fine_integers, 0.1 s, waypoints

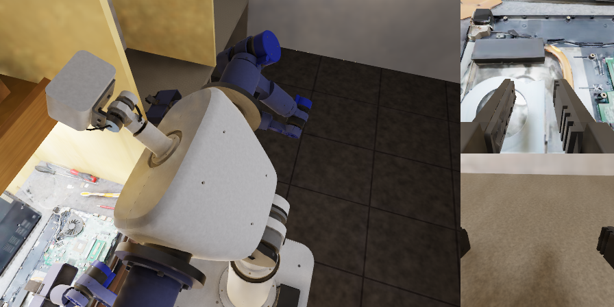R 444 -441 65, 93 -2 -37, -1 -100 2, 82. L 428 286 53, 74 3 -67, 4 -100 0, 24. Camera -162 294 1058, 17 -53 -83, -95 -30 0
44415,-44091,6535,25818,47,17455,8200,42839,28642,5333,-28551,-632,-12667,2402

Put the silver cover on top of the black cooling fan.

44435,-44158,6614,25794,65,17460,8200,42839,28642,2933,-28671,12,-12787,2452
